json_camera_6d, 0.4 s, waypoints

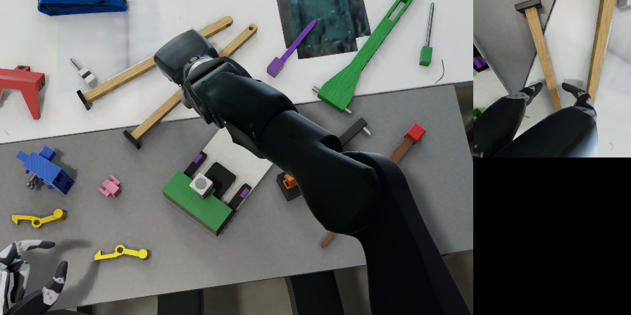R -96 -113 1046, 0 28 96, -52 -82 24, 28, tips 20 91 173, 21 139 190, 2 93 123, -16 98 125, -34 101 121. L -237 129 858, 83 -52 22, -44 -84 -32, 23, tips 12 93 169, 14 137 180, 20 94 118, 37 92 111, 53 94 119. Camera 1018, 0 -27 -96
{"right": {"position": [-0.096, -0.113, 1.046], "rotation": [-0.854, 0.499, -0.146, -0.520, -0.820, 0.237], "gripper": 0.028, "thumb": [0.020, 0.091, 0.173], "index": [0.021, 0.139, 0.190], "middle": [0.002, 0.093, 0.123], "ring": [-0.016, 0.098, 0.125], "little": [-0.034, 0.101, 0.121]}, "left": {"position": [-0.237, 0.129, 0.858], "rotation": [-0.353, -0.166, 0.921, -0.438, -0.840, -0.320], "gripper": 0.023, "thumb": [0.012, 0.093, 0.169], "index": [0.014, 0.137, 0.180], "middle": [0.020, 0.094, 0.118], "ring": [0.037, 0.092, 0.111], "little": [0.053, 0.094, 0.119]}}

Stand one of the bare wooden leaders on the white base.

{"right": {"position": [-0.097, -0.107, 1.061], "rotation": [-0.851, 0.505, -0.146, -0.525, -0.817, 0.239], "gripper": 0.025, "thumb": [0.020, 0.091, 0.173], "index": [0.021, 0.139, 0.190], "middle": [0.002, 0.093, 0.123], "ring": [-0.016, 0.098, 0.125], "little": [-0.034, 0.101, 0.121]}, "left": {"position": [-0.237, 0.129, 0.858], "rotation": [-0.353, -0.166, 0.921, -0.438, -0.840, -0.319], "gripper": 0.027, "thumb": [0.012, 0.093, 0.169], "index": [0.014, 0.137, 0.180], "middle": [0.020, 0.094, 0.118], "ring": [0.037, 0.092, 0.111], "little": [0.053, 0.094, 0.119]}}
